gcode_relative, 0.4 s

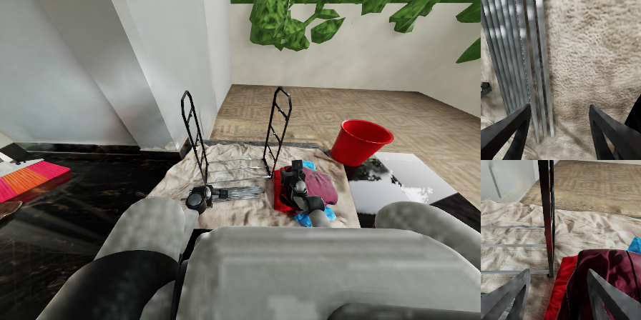R 528 -181 209, 93 13 -33, 14 -99 1, 56. L 407 234 98, 18 3 -98, -98 -10 -18, 58. Base. Camera 62 61 759, 70 1 -71, 2 -100 1

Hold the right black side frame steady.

T1 G91 G1 X0.0 Y0.0 Z0.0 A0.0 B0.0 C0.0 S56.4
T2 G91 G1 X0.0 Y0.0 Z0.0 A0.0 B0.0 C0.0 S57.2
M100 (base) 20.3 -1.7 0.4
